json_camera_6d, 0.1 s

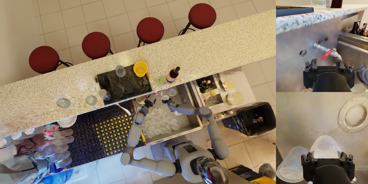R 354 89 1911, -13 -24 96, -96 28 -5, 79. L 153 44 1486, 48 -65 59, 84 54 -10, 61. Camera 1949, 0 -18 -98
{"right": {"position": [0.354, 0.089, 1.911], "rotation": [0.257, 0.928, 0.270, -0.958, 0.281, -0.055], "gripper": 0.079}, "left": {"position": [0.153, 0.044, 1.486], "rotation": [0.253, -0.544, -0.800, 0.839, 0.535, -0.099], "gripper": 0.061}}

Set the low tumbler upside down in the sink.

{"right": {"position": [0.353, 0.093, 1.914], "rotation": [0.254, 0.930, 0.265, -0.959, 0.278, -0.057], "gripper": 0.038}, "left": {"position": [0.154, 0.044, 1.488], "rotation": [0.257, -0.545, -0.798, 0.840, 0.535, -0.095], "gripper": 0.060}}
